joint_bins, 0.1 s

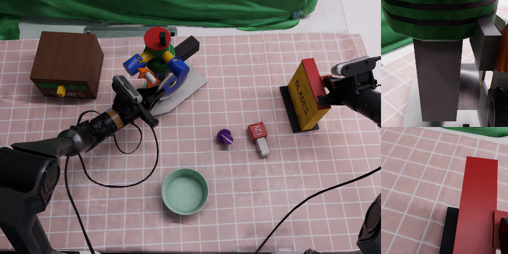R joints -25 95 -63 60 39 -85, 435 -350 165, 72 27 -64, 35 -94 -1, 0. L joints -13 113 -48 43 -56 -21, 431 74 106, 65 -73 -20, -75 -67 -2, 3. Camera 10 -3 912, 37 -1 -93, 1 -100 1

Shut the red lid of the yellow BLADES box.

128 128 128 128 128 128 0 128 128 128 128 128 128 0
